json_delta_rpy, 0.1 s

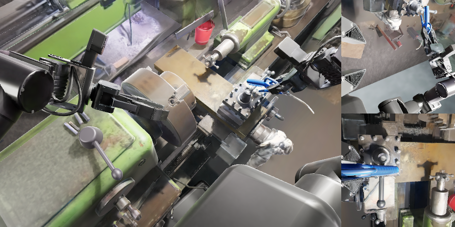R 232 -538 42, 32 -15 -93, 13 -97 21, 24. L 332 -88 231, -65 -64 -41, -66 20 73, 46. Camera 160 18 662, 33 -26 -91, -62 -79 0

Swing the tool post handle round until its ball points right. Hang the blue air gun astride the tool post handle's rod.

{"right": {"position": {"x": 0.1, "y": -0.4, "z": 0.2}, "grip": 0.00}, "left": {"position": {"x": -0.2, "y": -0.5, "z": 0.5}, "rotation": {"roll": -0.2, "pitch": 0.1, "yaw": 0.0}}}
